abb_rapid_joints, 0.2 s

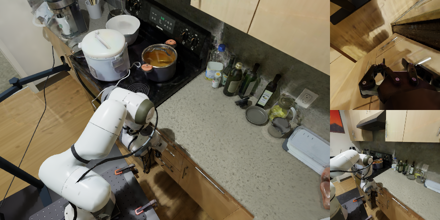R joints 28 69 0 -123 20 203 35, 429 169 226, 21 -1 -98, 44 89 8, 63. Camera 131 -335 1528, 32 48 -82, 83 -56 0
MoveAbsJ [28.2,68.7,0.2,-122.7,19.8,203.1,34.8], vmax, fine, tool0;
g_MoveTo 63.4;

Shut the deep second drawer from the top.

MoveAbsJ [26.9,67.1,0.6,-123.1,19.5,203.1,35.2], vmax, fine, tool0;
g_MoveTo 58.0;
